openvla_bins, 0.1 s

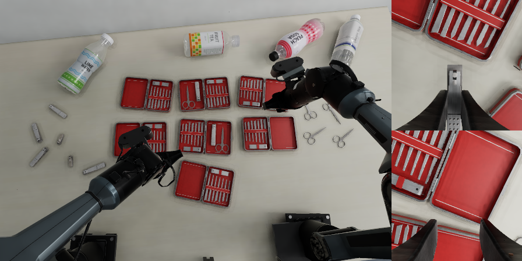R 262 -84 671, -2 7 100, 96 -28 4, 42. L -115 101 631, -7 17 98, 91 -39 13, 12. Camera 702, -1 -24 -97

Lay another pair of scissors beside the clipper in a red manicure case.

139 130 128 126 128 126 110 136 131 128 129 130 139 0
